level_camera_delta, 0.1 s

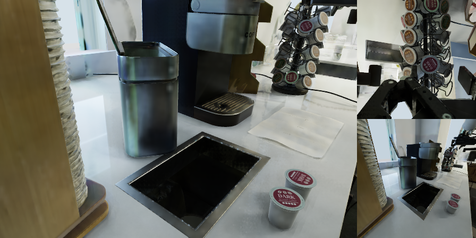R 425 -14 780, 25 59 77, -95 0 32, 61. Camera 297, 2 42 91, 100 -4 0

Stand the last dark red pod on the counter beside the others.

R515516578510501496501
